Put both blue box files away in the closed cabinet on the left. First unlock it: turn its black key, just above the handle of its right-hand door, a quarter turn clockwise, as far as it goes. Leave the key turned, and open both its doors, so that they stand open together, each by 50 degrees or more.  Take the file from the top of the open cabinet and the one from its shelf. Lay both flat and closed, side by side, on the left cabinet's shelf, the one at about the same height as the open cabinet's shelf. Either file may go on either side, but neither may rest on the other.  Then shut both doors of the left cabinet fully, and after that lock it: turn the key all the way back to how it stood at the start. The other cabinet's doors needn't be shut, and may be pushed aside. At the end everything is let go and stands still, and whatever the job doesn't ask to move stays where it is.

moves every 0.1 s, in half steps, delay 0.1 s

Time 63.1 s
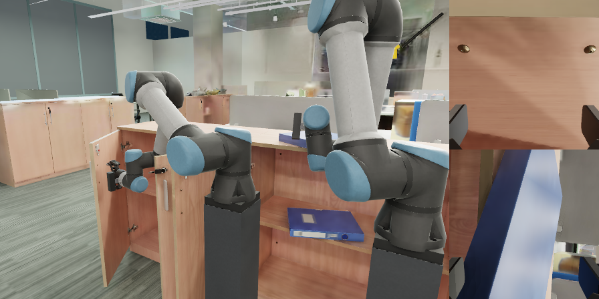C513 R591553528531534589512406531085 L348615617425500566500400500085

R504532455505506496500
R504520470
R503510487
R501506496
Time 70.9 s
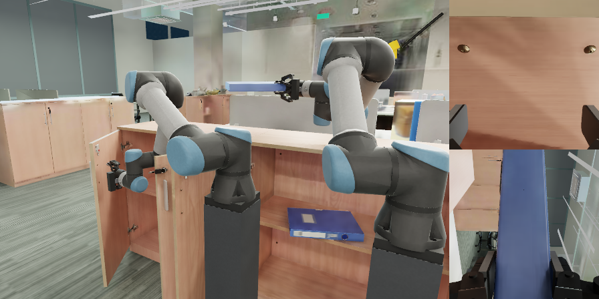C513 R565506624427498568500400497036 L348615617425500566500400500085

R522494506494476500490
R519498503496482501490
R513502503498490501490
R507504504
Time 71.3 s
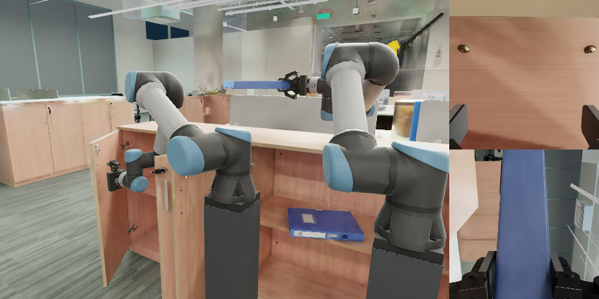C513 R569503624419499559500400499036 L348615617425500566500400500085

R503506503
R503506503
R502508501
R502508501
R501508502
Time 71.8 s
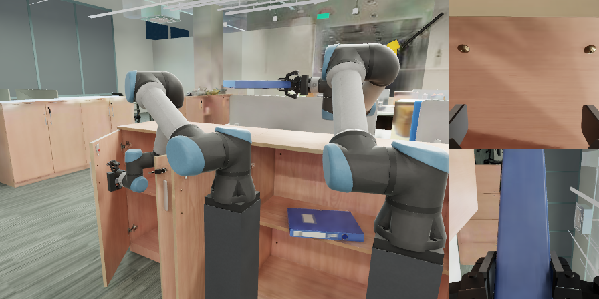C513 R569504624419500558500400499036 L348615617425500566500400500085

R501506502
R501504502
hold
hold
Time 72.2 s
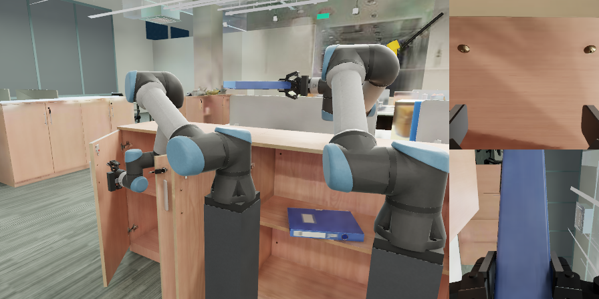C513 R569504625419500558500400500036 L348615617425500566500400500085

hold
L510490506498504501500
L534464524498514499500
L568426546495530497500
L608392562493544496500
L645368560493556496500
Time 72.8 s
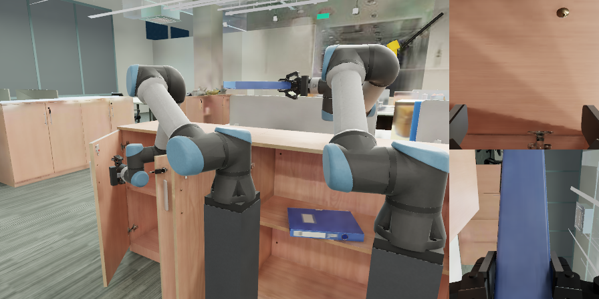C513 R569504625419500558500400500036 L358604623436503577499400503085

L677356549492564494500
L698354527492568494500
L706360504492566494500
L700374483494562493500
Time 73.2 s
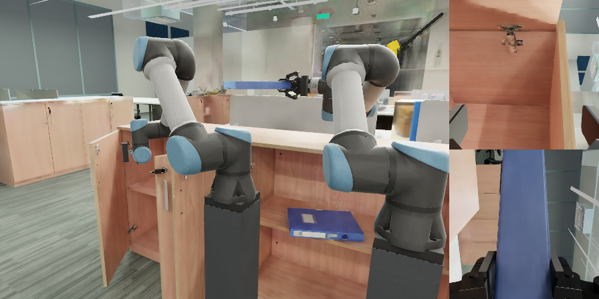C513 R569504625419500558500400500036 L393578629473509596497400509085

L680394468496554493500
L644418465496542493500
L592450473499526496500
L540478487499512498500
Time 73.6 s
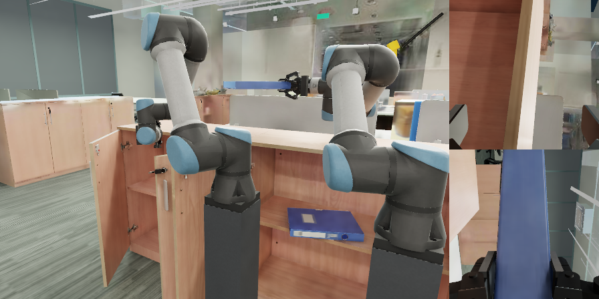C513 R569504625419500558500400500036 L420562624502512599496401512085

L509496495
hold
hold
hold
